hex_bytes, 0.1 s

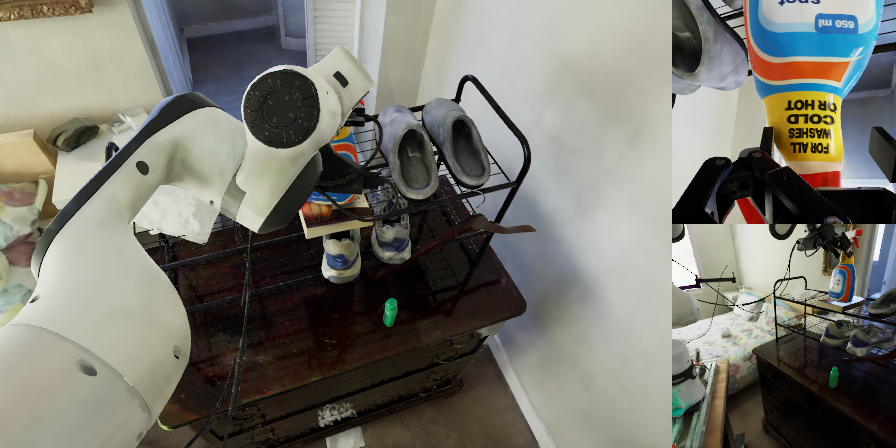R -17 474 564, 9 66 75, -100 5 8, 73. Camera 997, 1 81 59, 100 -1 0

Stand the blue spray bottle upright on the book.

8528017928008008002E7
